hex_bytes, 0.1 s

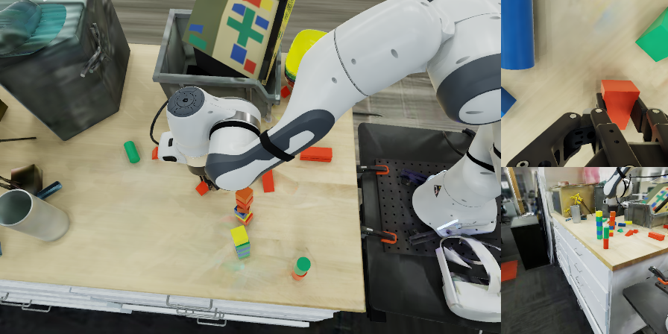R -119 804 367, 0 100 0, 67 0 -75, 29. Camera 824, 0 89 46, 100 0 0

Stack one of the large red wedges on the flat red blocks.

8588227678037FB7C4FFD
